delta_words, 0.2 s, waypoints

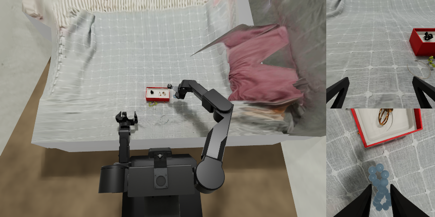R 128 1148 571, -15 99 5, 32 0 95, 29. L -239 1160 442, -2 34 94, 100 0 2, 99. Camera 1235, 1 93 38, 100 -1 0

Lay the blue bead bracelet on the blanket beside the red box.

R right 30 down 10 away 10 tipaway 1 cw 4 tipleft 1 close 4 L left 2 near 2 close 1
